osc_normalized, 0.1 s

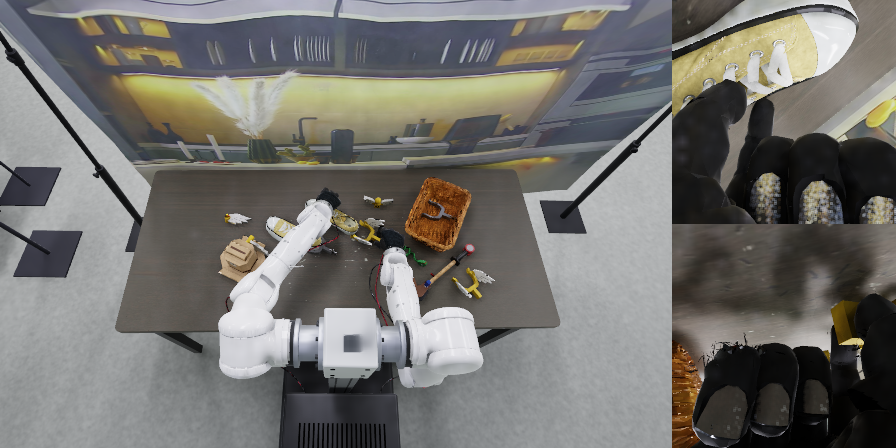R 483 -141 24, 36 64 -68, -86 50 1, 9, tips 14 -148 196, 10 -158 188, 2 -128 109, 15 -127 98, 24 -125 89. L 583 46 73, -2 -11 -99, 100 -9 -1, 10, tips -6 151 185, -2 161 181, -18 123 105, -6 123 92, 0 126 80. Camera -151 42 1347, 47 -2 -88, 0 -100 2

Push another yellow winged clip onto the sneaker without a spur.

[0.000, 0.000, 0.000, 0.000, 0.000, 0.000, 1.00, 0.000, 0.000, 0.000, 0.000, 0.000, 0.000, 0.000, 0.000, 0.000, 0.000, 0.000, 0.000, 0.000, 0.000, 0.000, 0.000, 0.003, -0.003, 0.000, 0.000, 0.000, 0.78, 0.000, 0.000, 0.000, 0.000, 0.000, 0.000, 0.000, 0.000, 0.000, 0.000, 0.000, 0.000, 0.000, 0.000, 0.000]
